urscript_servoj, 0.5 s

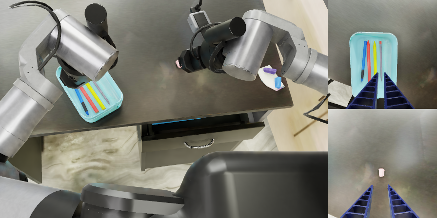R joints -62 -18 57 -81 -38 68 -41, 453 72 370, 42 31 -86, 38 -91 -15, 31. L joints -24 58 -18 -112 47 87 18, 396 320 400, 33 8 -94, 56 -82 12, 13. Camera 4 199 1160, 37 -7 -93, -2 -100 6
servoj([-1.0868, -0.3224, 0.9863, -1.4192, -0.6672, 1.1877, -0.7211]) # right
rq_move(179) # right
servoj([-0.4118, 1.0089, -0.3114, -1.9581, 0.8173, 1.5224, 0.3226]) # left
rq_move(222) # left

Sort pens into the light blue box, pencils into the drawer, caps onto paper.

servoj([-1.1025, -0.2031, 1.0068, -1.1252, -0.6680, 1.0236, -0.8181]) # right
rq_move(177) # right
rq_move(221) # left
